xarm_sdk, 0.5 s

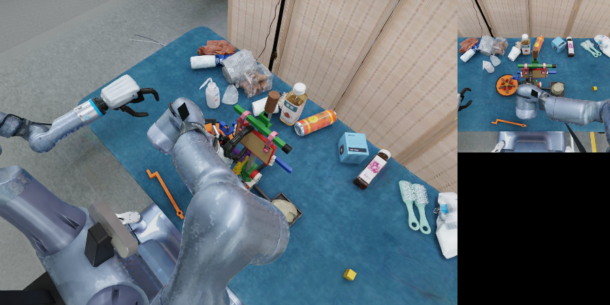R 458 1 257, 97 -22 -11, -12 -1 -99, 80, tips -12 82 134, -21 148 145, -24 79 88, -41 80 80, -57 82 66. L 356 330 170, 47 -46 -76, 84 -2 54, 51, tips 2 92 129, 19 133 151, 19 78 80, 37 82 73, 54 83 64. Camera 181 -221 850, 32 34 -89, 73 -68 0
right.set_servo_cartesian([457.7, 1.2, 256.8, -96.5, -2.1, -102.5])
right.set_gripper_position(704)
right.move_thumb(-12.0, 82.4, 134.1)
right.move_index(-21.5, 147.7, 145.0)
right.move_middle(-23.6, 78.7, 88.1)
right.move_ring(-41.3, 80.4, 79.6)
right.move_little(-56.7, 82.5, 65.6)
left.set_servo_cartesian([355.7, 330.3, 169.8, 144.6, 22.0, 73.4])
left.set_gripper_position(452)
left.move_thumb(2.2, 91.6, 129.2)
left.move_index(19.3, 132.7, 150.8)
left.move_middle(18.9, 77.8, 80.2)
left.move_ring(36.8, 81.5, 73.4)
left.move_little(54.2, 82.6, 64.4)

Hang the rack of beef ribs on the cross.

right.set_servo_cartesian([457.1, -0.7, 252.9, -98.1, -2.1, -103.3])
right.set_gripper_position(300)
right.move_thumb(-12.1, 82.0, 134.4)
right.move_index(-21.5, 147.4, 145.0)
right.move_ring(-41.2, 80.4, 79.4)
left.set_servo_cartesian([355.5, 330.6, 170.1, 144.5, 22.0, 73.4])
left.set_gripper_position(442)
left.move_thumb(2.3, 91.2, 129.6)
left.move_index(19.3, 133.0, 150.9)
